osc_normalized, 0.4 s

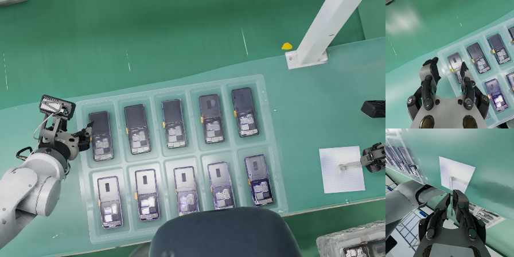R 271 -402 74, -16 48 -86, 7 -86 -50, 5. L 417 269 111, 67 -24 -71, -34 -94 0, 50. Camera 196 19 1205, 17 -1 -99, -8 -100 0

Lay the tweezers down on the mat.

[0.044, -0.005, 0.021, 0.000, 0.000, 0.000, 0.95, 0.000, 0.000, 0.000, 0.000, 0.000, 0.000, 0.17]
